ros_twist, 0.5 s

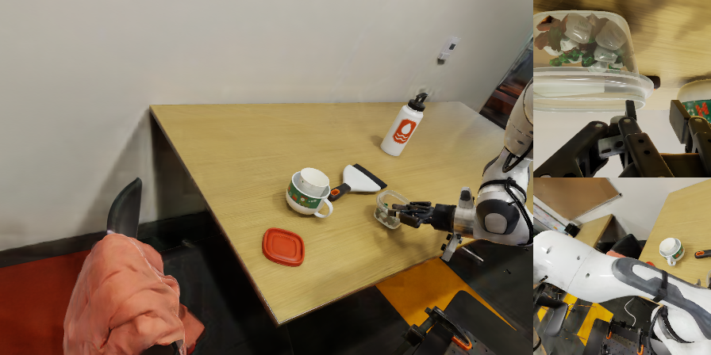R 447 -350 83, 85 9 -51, -10 99 1, 35. Camera 278 624 683, 45 -68 -58, -67 -68 28

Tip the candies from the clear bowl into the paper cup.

twist: {linear: {x: 0.002, y: 0.000, z: -0.002}, angular: {x: 0.00, y: 0.00, z: 0.00}}
gripper: {position: 0.034}
